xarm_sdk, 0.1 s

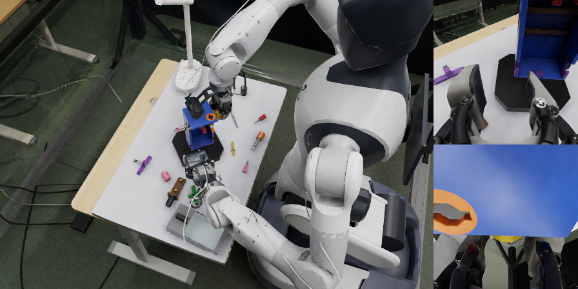R 369 10 231, 1 1 -100, 70 -71 0, 40. L 419 154 150, 73 -67 -10, -67 -74 4, 49. Camera 110 743 1244, 19 -51 -84, -94 -35 0
right.set_servo_cartesian([369.1, 9.8, 231.1, 180.0, -0.6, 44.5])
right.set_gripper_position(270)
left.set_servo_cartesian([419.5, 154.4, 149.5, 159.8, -83.6, -22.3])
left.set_gripper_position(327)

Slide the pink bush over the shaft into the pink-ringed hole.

right.set_servo_cartesian([369.1, 9.8, 231.2, 179.9, -0.7, 44.5])
right.set_gripper_position(240)
left.set_servo_cartesian([431.7, 165.8, 137.2, 171.9, -74.9, -33.7])
left.set_gripper_position(333)
